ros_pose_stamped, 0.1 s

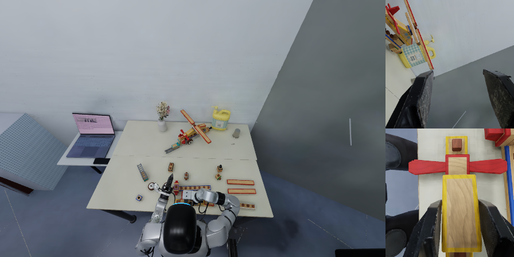R 190 -11 71, 1 50 -87, 100 -3 -1, 31. L 289 96 213, 92 -29 28, -34 -16 93, 50. Camera -57 -44 1066, 65 2 -76, 3 -100 -1
right_pose: {position: {x: 0.1903, y: -0.0106, z: 0.0709}, orientation: {x: -0.693, y: -0.673, z: -0.183, w: 0.182}}
right_gripper: {position: 0.0311}
left_pose: {position: {x: 0.2889, y: 0.0956, z: 0.2130}, orientation: {x: 0.526, y: 0.289, z: 0.553, w: 0.578}}
left_gripper: {position: 0.0504}

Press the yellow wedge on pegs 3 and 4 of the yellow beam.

right_pose: {position: {x: 0.1902, y: -0.0088, z: 0.0659}, orientation: {x: -0.692, y: -0.674, z: -0.181, w: 0.186}}
right_gripper: {position: 0.0000}
left_pose: {position: {x: 0.2891, y: 0.0955, z: 0.2131}, orientation: {x: 0.525, y: 0.290, z: 0.553, w: 0.578}}
left_gripper: {position: 0.0509}
